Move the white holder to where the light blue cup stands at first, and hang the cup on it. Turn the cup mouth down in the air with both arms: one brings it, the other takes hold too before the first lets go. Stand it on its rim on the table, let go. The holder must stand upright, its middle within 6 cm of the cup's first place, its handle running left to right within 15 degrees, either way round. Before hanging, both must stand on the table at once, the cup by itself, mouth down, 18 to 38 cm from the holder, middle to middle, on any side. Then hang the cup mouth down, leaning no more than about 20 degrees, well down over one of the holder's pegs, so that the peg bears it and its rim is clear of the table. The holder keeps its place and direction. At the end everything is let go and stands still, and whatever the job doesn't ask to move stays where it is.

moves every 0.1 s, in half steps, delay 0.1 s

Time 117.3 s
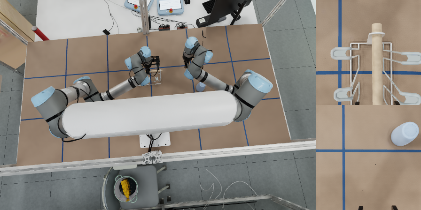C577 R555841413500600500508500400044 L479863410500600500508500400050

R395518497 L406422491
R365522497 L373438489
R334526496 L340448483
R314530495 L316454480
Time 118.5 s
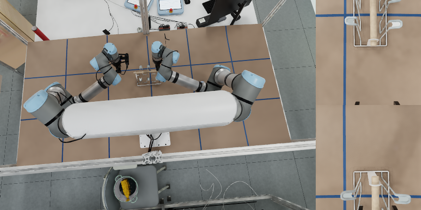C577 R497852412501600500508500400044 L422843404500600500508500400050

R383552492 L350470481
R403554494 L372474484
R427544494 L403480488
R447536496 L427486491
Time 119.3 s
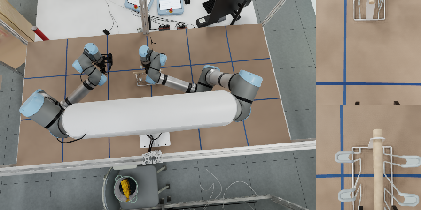C577 R478862411501600500508500400044 L396838401500600500508500400050

R496500499 L494498500
hold
hold
hold
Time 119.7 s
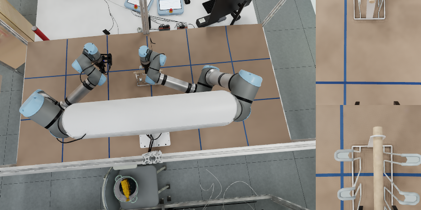C577 R477862411500600500508500400044 L396838401500600500508500400050

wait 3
R501506499
R505514497
R507528495
R511542494500498500500
R511544497
R510542498
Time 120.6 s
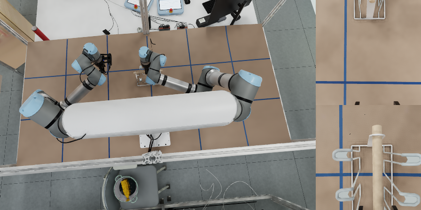C577 R477864410500600500509500400044 L395838401500600500508500400050

R508532500
R507522501
R506514500
R506510500
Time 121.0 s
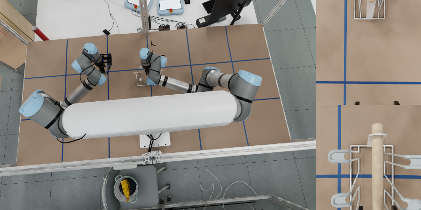C577 R478868410500600500509500400044 L395838401500600500508500400050

R503506500
R503504500
hold
hold
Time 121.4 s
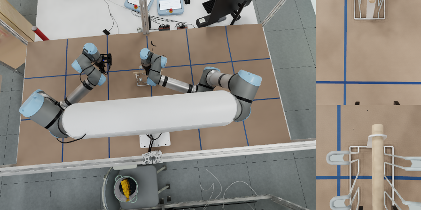C577 R478869410500600500509500400044 L395838401500600500508500400050

hold
hold
R500498500500500500460
R500500500500500500460
R500500500500500500460
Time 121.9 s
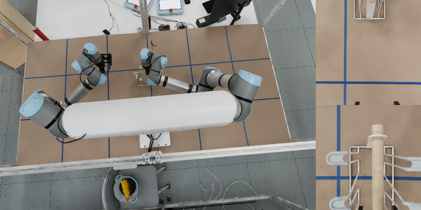C577 R479869410500600500509500400044 L396838401500600500508500400050

hold
R500492500500500500467
R500484500500500500483
R504462501500500500484
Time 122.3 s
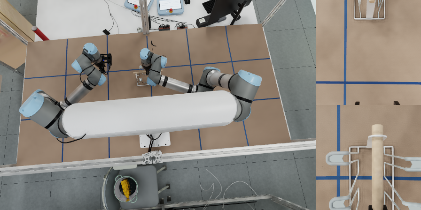C577 R479869410500600500509500400016 L396838401500600500508500400050

R510440504500500500484
R529434513
R546434520
R581450532
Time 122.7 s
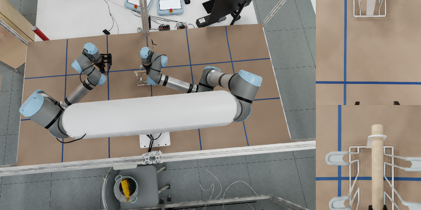C577 R480864410501600500509500400016 L396838401500600500508500400050

R616468542
R650482554
R678490563
R695494567
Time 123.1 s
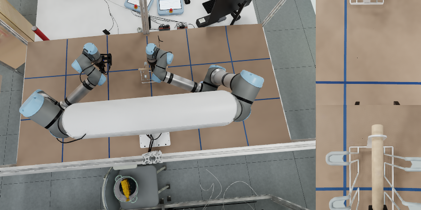C577 R492860414501600500509500400016 L396838401500600500508500400050

R706496572
R711496573
R714496573
R714496573
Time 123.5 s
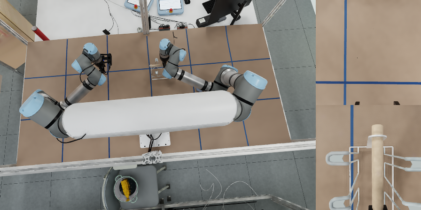C577 R516860423501600500509499400016 L396838401500600500508500400050

R715496575
R715496575
R716496573
R716496573
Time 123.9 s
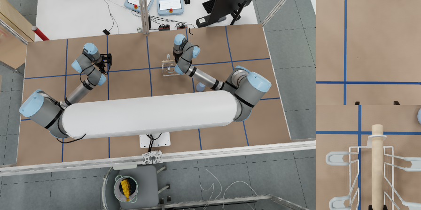C577 R542859431501600500509499400016 L396838401500600500508500400050

R716496573
R716496573501502501490
R716498573
R712498572
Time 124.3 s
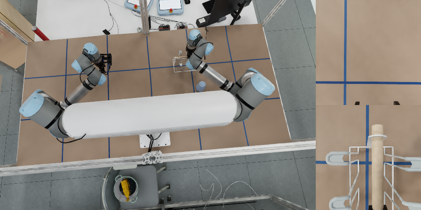C577 R568859440501600500509500400016 L396838401500600500508500400050

R706498569
R688500563
R670502559
R646508550
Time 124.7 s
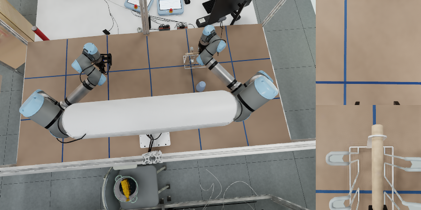C577 R592859448500600500508500400016 L396838401500600500508500400050

R627514544
R610522537
R598530534
R578528527
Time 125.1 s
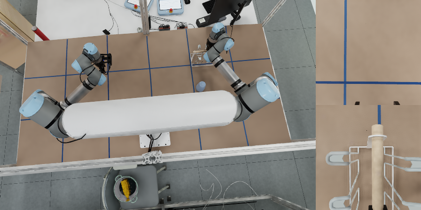C577 R608861454500600500508500400016 L396838401500600500508500400050

R561526522
R540516515
R525510509
R514504505
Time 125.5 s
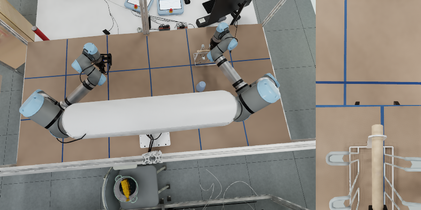C577 R616864456500600500508500400016 L396838401500600500508500400050

R507502504
R506500503
R503500503
hold
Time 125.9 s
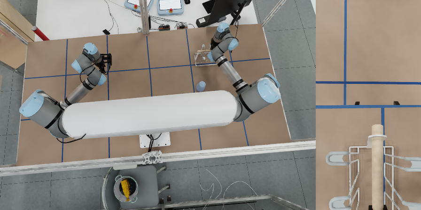C577 R617865457500600500508500400016 L396838401500600500508500400050

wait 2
R500508500
R500516500
R500524500
R499528499
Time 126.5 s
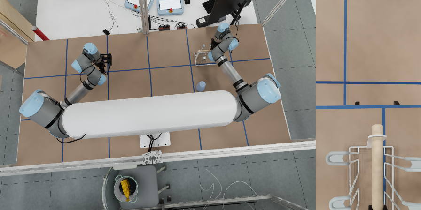C577 R617865457500600500508500400016 L396838401500600500508500400050

R499524499
R499518499
R499512499
R497508497
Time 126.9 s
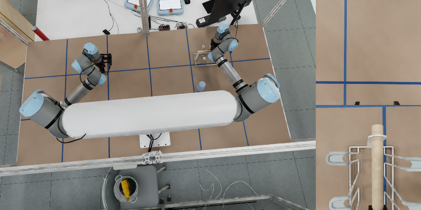C577 R618868457500600500508500400016 L396838401500600500508500400050

R497506497
R497504497
hold
hold
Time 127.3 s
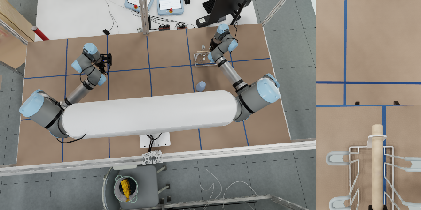C577 R617868457500600500508500400016 L396838401500600500508500400050

hold
R500496500499500501540
R500494500499500501540
R500492500499500501540
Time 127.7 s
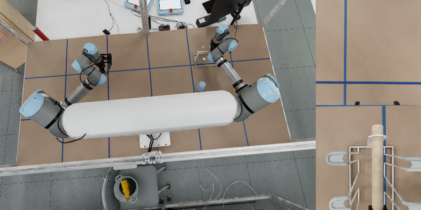C577 R617869457500600500508500400016 L396838401500600500508500400050

R501490501500500500540
R500472503500500500540
R500456503500500500540
R495436493500500500533
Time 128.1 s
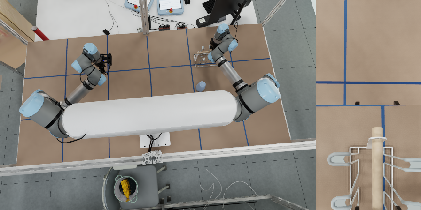C577 R617868457500600499508499400055 L396838401500600500508500400050

R493420483500500500531
R486426458500484500528
R480436436500470500516
R472458397500452500500
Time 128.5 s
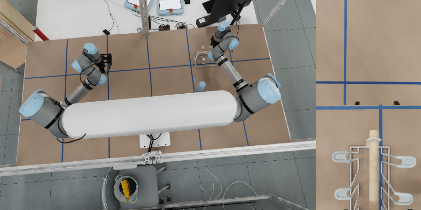C577 R616860455500600499510499400085 L396838401500600500508500400050

R463478365500438500500
R453494331500426500500
R446502309500418500500
R441506294501412501500
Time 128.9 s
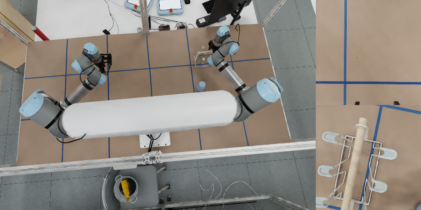C577 R611856437500600499537499407087 L396838401500600500508500400050

R439508284501408501500
R440516291501408501500
R442524298501408501500
R449540323500422500500
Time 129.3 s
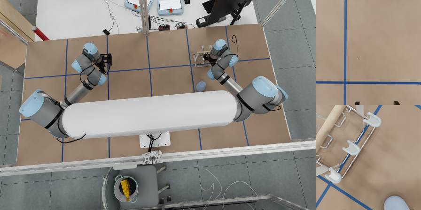C577 R605858415500600500565500424087 L396838401500600500508500400050

R455556347500434500500
R462580372500456500500
R469600391500472500500
R476604416500486500500
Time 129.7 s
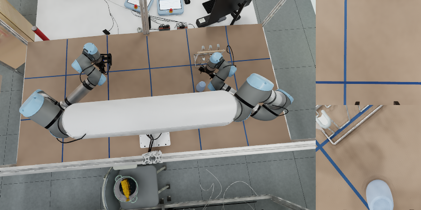C577 R599865395500600500584500445087 L396838401500600500508500400050

R482604436500494500500
R489586455
R493568469
R496544483
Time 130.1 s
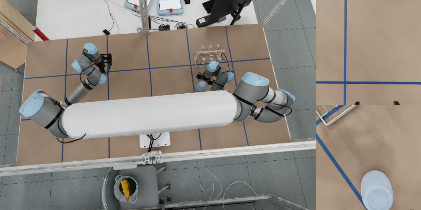C577 R597876387500600499586500449087 L396838401500600500508500400050

R498526490
R498514496
R500506497
hold
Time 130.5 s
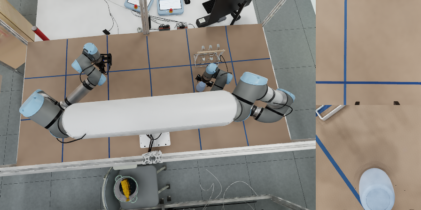C577 R596880385500600499586500449087 L396838401500600500508500400050

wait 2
R504510504
R507520507
R509536511
R512550514
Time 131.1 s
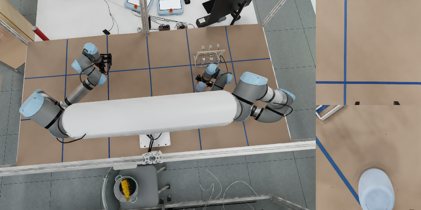C577 R597882385500600499586499449087 L396838401500600500508500400050

R509550514
R506546511
R503534508
R500520506
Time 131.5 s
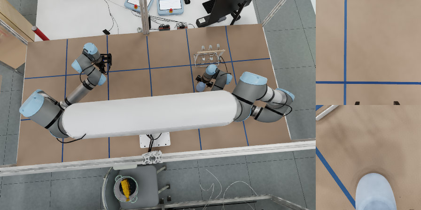C577 R598887387500600499586499449087 L396838401500600500508500400050

R499512504
R497504503
hold
hold
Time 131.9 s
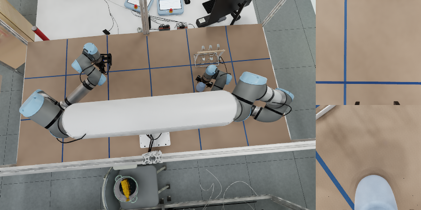C577 R598889387500600499586499449087 L396838401500600500508500400050

hold
hold
R500500500501498501460
R500502500501498501460
R500502500501498501460
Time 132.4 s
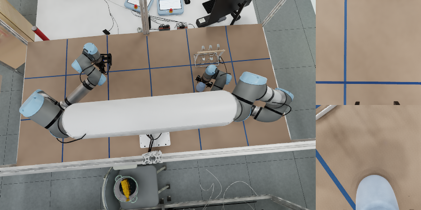C577 R598889387500600500586500449087 L396838401500600500508500400050

R501504499
R501502499500500500460
R501502499500500500460
R501486501499498499460
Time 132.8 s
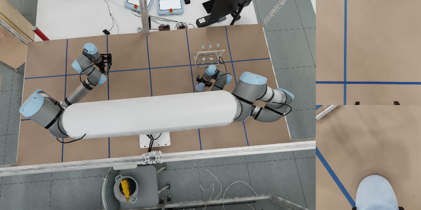C577 R598890387499600500587501450062 L396838401500600500508500400050

R503472503499496499460
R505438507499490499490
R503406511500484500490
R505364518500478500490
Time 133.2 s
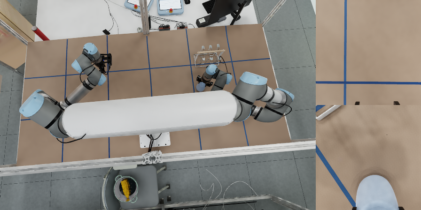C577 R598887388500600500588500452062 L396838401500600500508500400050

R510332522500472500490
R515314537500466500490
R518304551500462500490
R527320575500460500490
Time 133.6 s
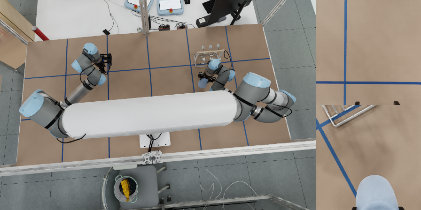C577 R599869391500600500592500462062 L396838401500600500508500400050

R535338593500458500490
R545370624500458500490
R555398646500458500490
R562434668500458500490
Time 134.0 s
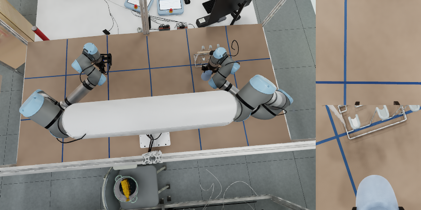C577 R603849402500600500598500478062 L396838401500600500508500400050

R568460685499460501490
R565480682499464501490
R562494674499466501490
R554500650501472501490
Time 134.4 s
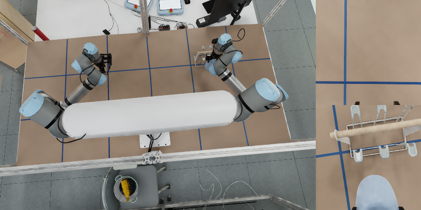C577 R611844422500600500600500495062 L396838401500600500508500400050

R545502629501476501490
R534502597501482501490
R525502574500488500490
R517500547500492500490
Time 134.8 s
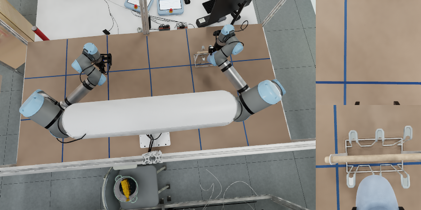C577 R616844438500600500600500506062 L396838401500600500508500400050

R510498528
R505498515
R502496507
R499496504
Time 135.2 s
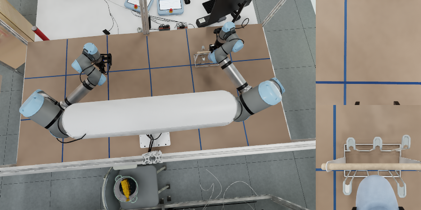C577 R618845443500600500600500509062 L396838401500600500508500400050

R500496503
hold
hold
hold
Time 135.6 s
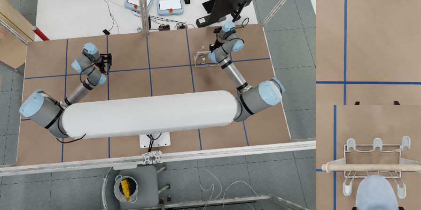C577 R618844443500600500600500509062 L396838401500600500508500400050

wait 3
R500510497
R498518496
R500540494
R500564494
R500584494
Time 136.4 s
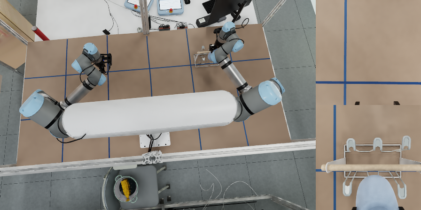C577 R618847443500600500600500508061 L396838401500600500508500400050

R500598497
R500606497
R500610497
R500600497
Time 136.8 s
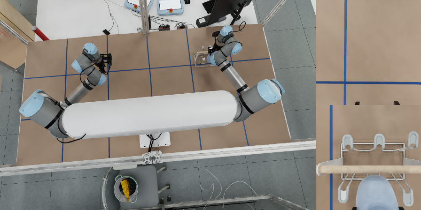C577 R618856443500600500600500508061 L396838401500600500508500400050

R500592497
R500576497
R500566497
R501552499
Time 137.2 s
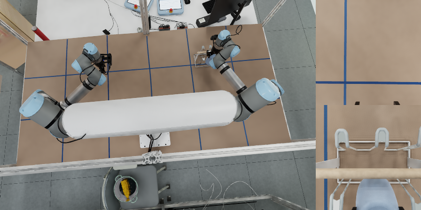C577 R618867443500600500600500508061 L396838401500600500508500400050

R501544499
R501530499
R501520499
R500512497
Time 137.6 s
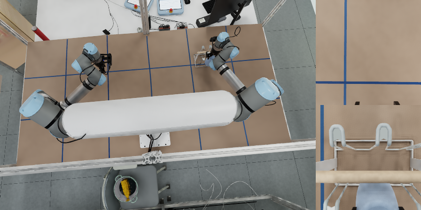C577 R618872443500600500600500508061 L396838401500600500508500400050

R500508497
R500506497
R500504497
hold
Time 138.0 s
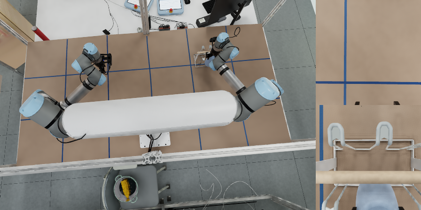C577 R618873443500600500600500509061 L396838401500600500508500400050

hold
hold
R500498500500502500514
R500496500500502500510
